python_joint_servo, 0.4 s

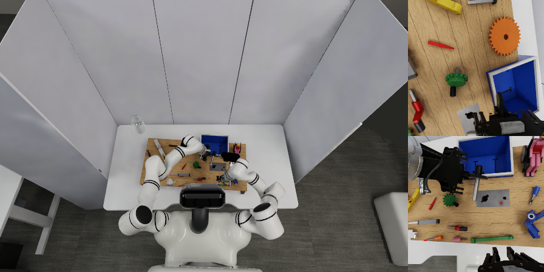R joints 33 107 -106 -116 -137 -112 241, 273 -116 207, 14 16 -98, -3 -99 -17, 21. L joints -79 -114 114 38 124 63 -294, 454 -40 172, 24 -27 -93, 91 -27 31, 7. Camera -162 13 1510, 48 -2 -87, -1 -100 2
right.servo_j([0.584, 1.871, -1.848, -2.027, -2.398, -1.955, 4.200])
right.gripper.move(0.021)
left.servo_j([-1.373, -1.986, 1.994, 0.669, 2.157, 1.102, -5.129])
left.gripper.move(0.007)

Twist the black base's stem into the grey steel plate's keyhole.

right.servo_j([0.597, 1.845, -1.858, -2.021, -2.373, -1.937, 4.219])
left.servo_j([-1.371, -1.903, 2.009, 0.692, 2.059, 1.100, -5.116])
left.gripper.move(0.000)
